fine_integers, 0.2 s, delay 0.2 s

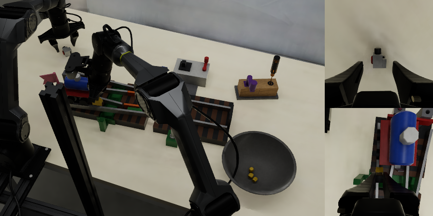R 238 168 114, -6 28 -96, 97 25 1, 12. L 439 424 47, 8 11 -99, 80 -59 0, 55. Camera -360 -317 960, 57 25 -78, 40 -92 0
23807,16755,11389,-17837,-22982,-2715,1222,43937,42391,4743,-27423,-13827,-1904,5454

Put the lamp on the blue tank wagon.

23512,16798,10926,-17867,-22858,-2516,0,43944,42393,4771,-27423,-13828,-1913,5474
